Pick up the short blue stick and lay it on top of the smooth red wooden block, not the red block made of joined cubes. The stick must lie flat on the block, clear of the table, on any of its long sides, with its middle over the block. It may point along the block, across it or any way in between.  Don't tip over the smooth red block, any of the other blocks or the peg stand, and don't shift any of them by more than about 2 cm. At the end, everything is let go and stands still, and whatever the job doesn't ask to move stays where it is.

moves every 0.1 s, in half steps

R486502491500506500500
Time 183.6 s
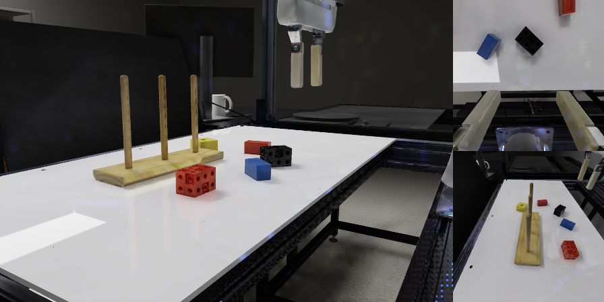C511 R537508443501600500555500584078e620383381

R474506486500514500500
R447520471500526500500
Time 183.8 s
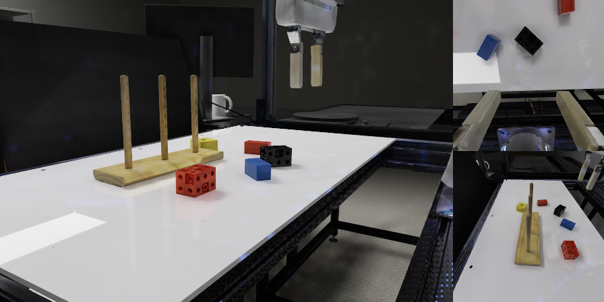C511 R537508443501600500557499582078e619383381

R423534457499536502500
R404560446499542502500
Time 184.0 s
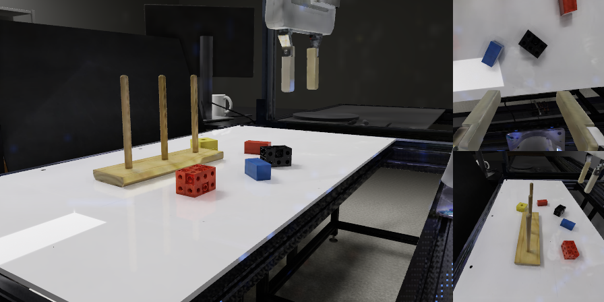C511 R532511440500600501565499576078e616382382

R393582441497544501500
R399594446496546500500
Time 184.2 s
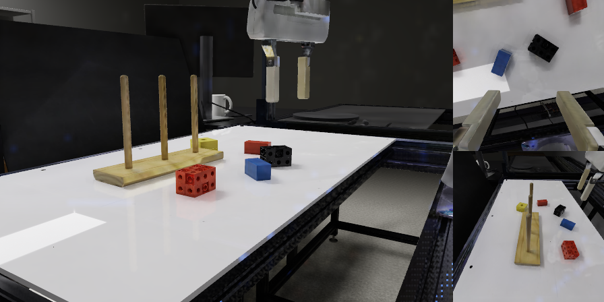C511 R526516436500600502573498569078e609381386

R407602452494546499500
R424594465494546499500
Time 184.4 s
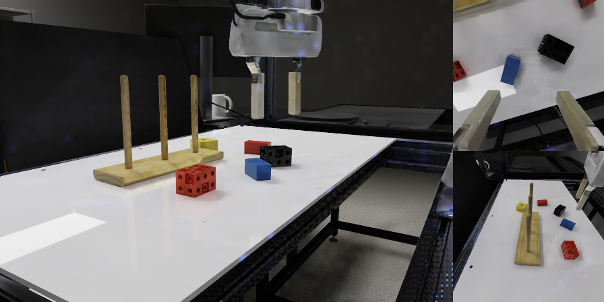C511 R521523432500600502580499560078e599380391

R436586472494548499500
R452568484496544500500
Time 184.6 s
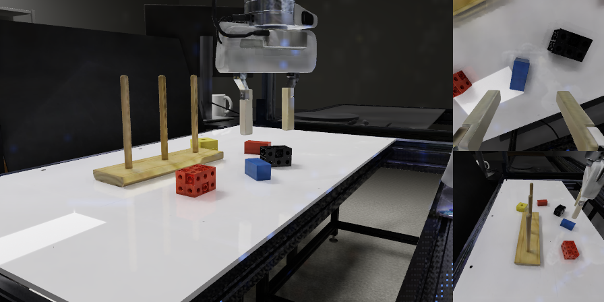C511 R517530429501600500586499550078e590380396

R464554497497538501500
R478536505502530501500
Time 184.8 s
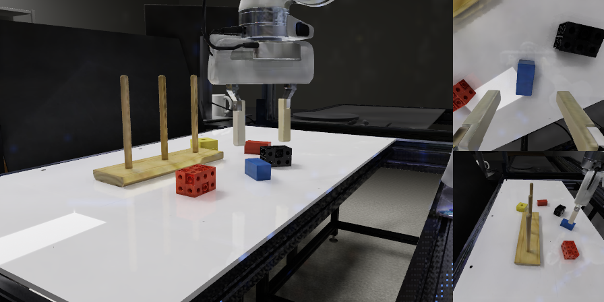C511 R515534428501600499591500542078e585381400

R485524508502524501500
R488512508502516501500
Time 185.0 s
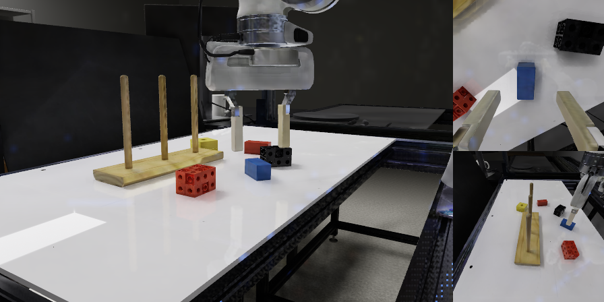C511 R514536428501600499593500536078e583382401

R489506508502510501500
R489500508504506502500
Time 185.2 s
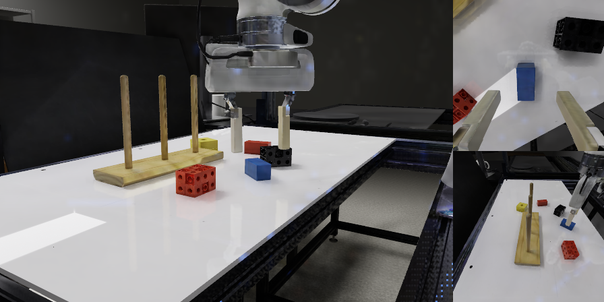C511 R514537428501600499594500534078e582382402

R489500508
R490500507
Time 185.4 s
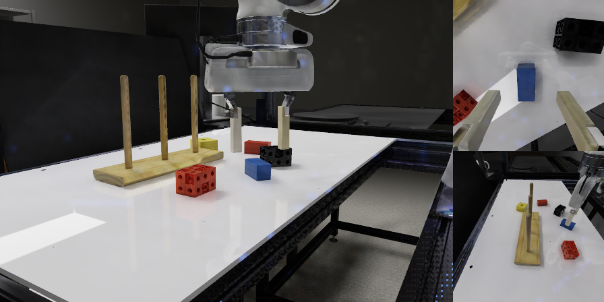C511 R514537428501600499594500534078e582382402

R492500507
R493500506
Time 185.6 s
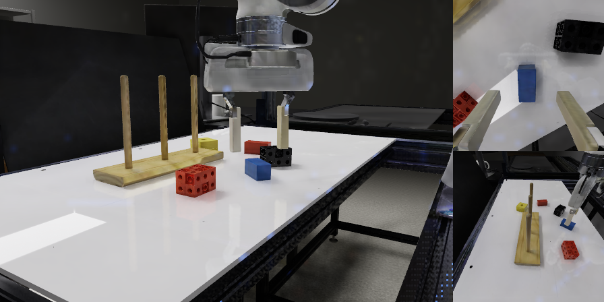C511 R514537429500600500594500533078e582382402

R496500505
R496500503
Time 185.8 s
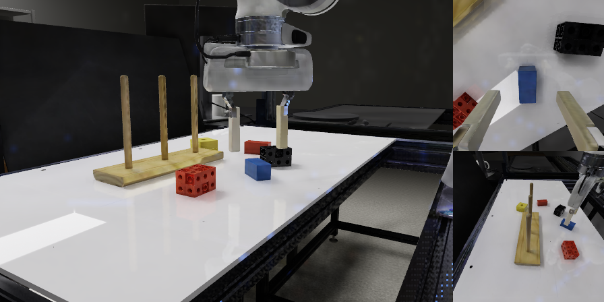C511 R513536429500600500594500533078e582382402

hold
hold
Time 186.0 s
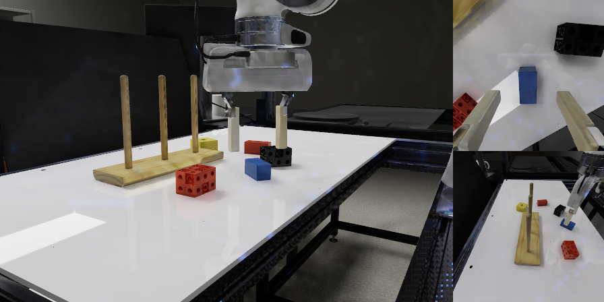C511 R513537429500600500594500533078e581382402

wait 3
R501516498
R501534498
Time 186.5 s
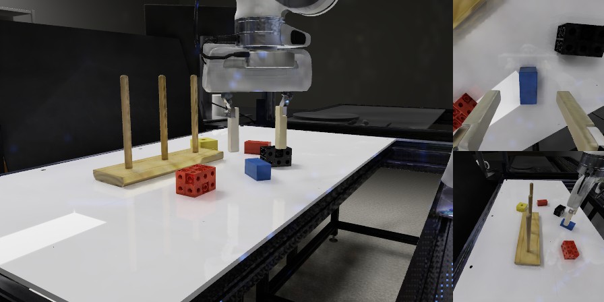C511 R513537429500600501594500533078e581382403

R501550498
R504562497
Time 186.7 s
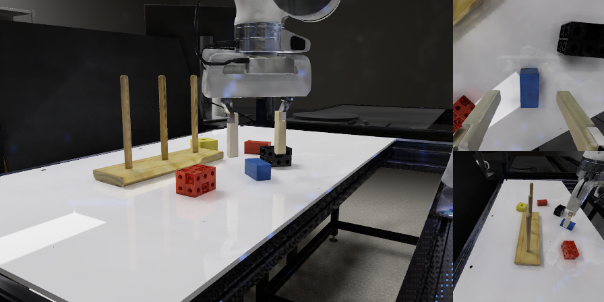C511 R513540429500600501594500534078e578383405

R504558500
R503548504
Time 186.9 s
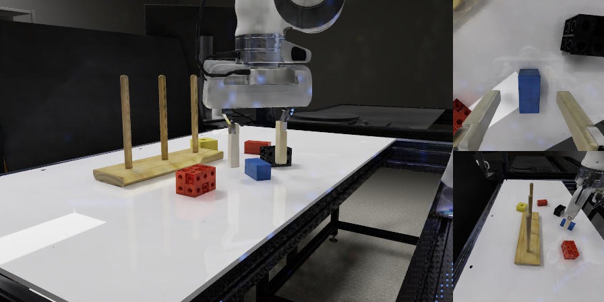C511 R513545428500600501594500533078e574385409

R501530507
R498514508
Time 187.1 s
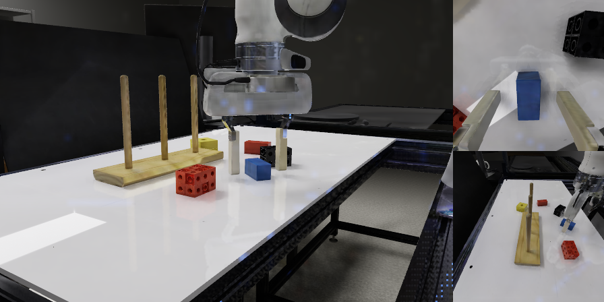C511 R513547428500600500594500533078e572386411

R499502506
R502498505
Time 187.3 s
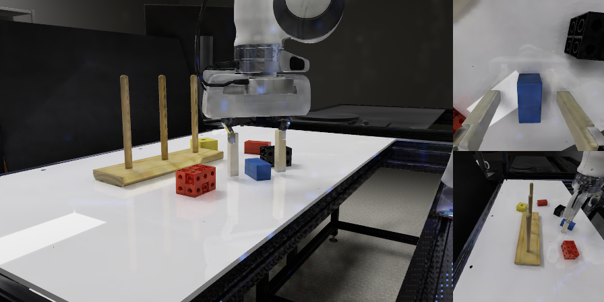C511 R513548428500600500594500533078e571387412

R502496505
R505496504
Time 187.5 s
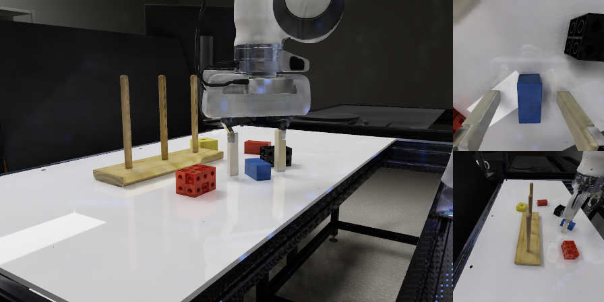C511 R513548429500600500594500533078e571387412

R503496504
R502496501
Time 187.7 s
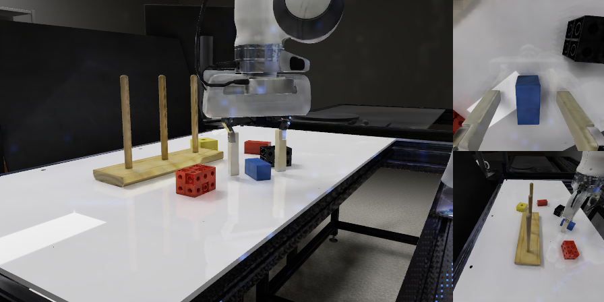C511 R513548429500600500595500533078e571387412

R501496498
R501496498
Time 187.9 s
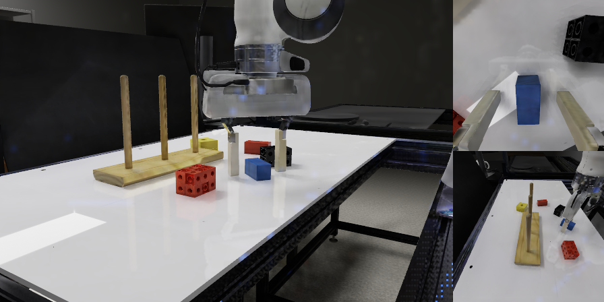C511 R513548429500600500594500533078e571387412

R501496498
R502496501
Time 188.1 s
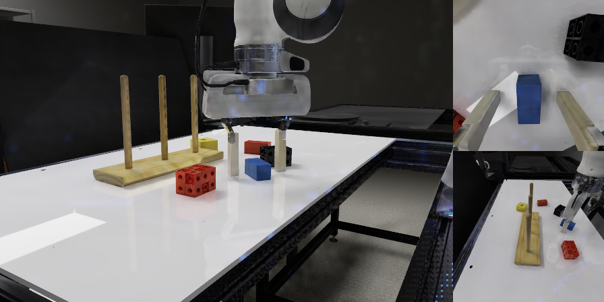C511 R513548429500600500594500533078e571387412

R502496501
R502496501
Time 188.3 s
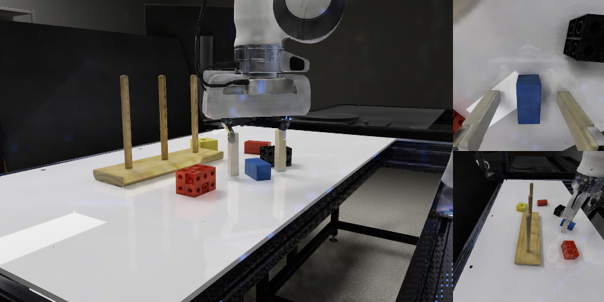C511 R513548429500600500594500533078e571387412

R502496501500500500460
R502496501500500500460
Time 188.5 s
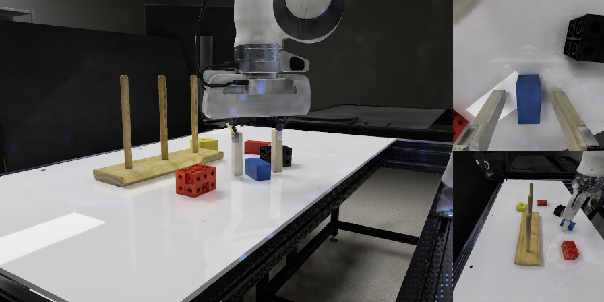C511 R513548429500600500594500533054e571387412

R502496501500500500460
R502496501500500500460
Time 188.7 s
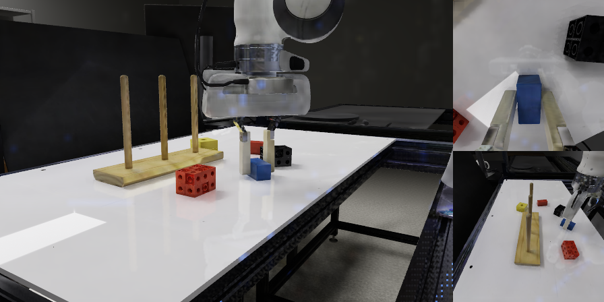C511 R513548429500600500594500533030e571387411

R504498500500500500469
R504498500500500500472
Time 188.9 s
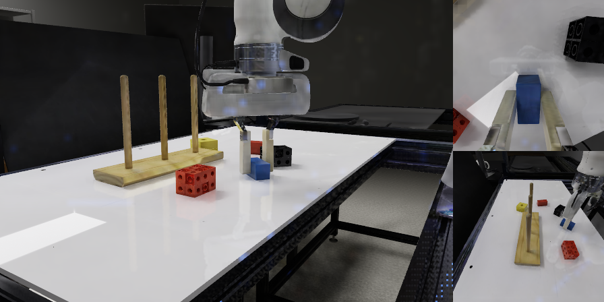C511 R512547429500600500594500533029e571386411

R504500500500500500472
R505500498498500499472
R505480498
R504462500
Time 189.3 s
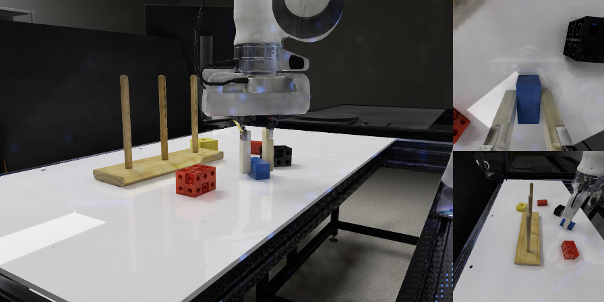C511 R512547429500600500595500533029e572386411

R506424507
R508390517
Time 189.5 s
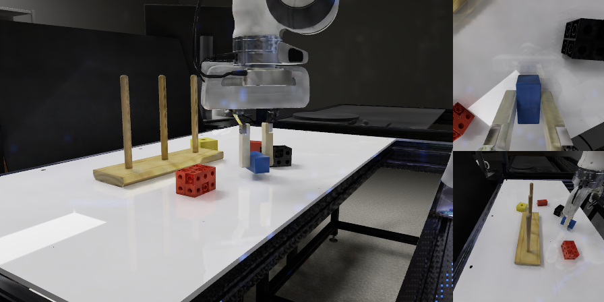C511 R512542429500600499595500532029e576384407

R511372556
R515366591
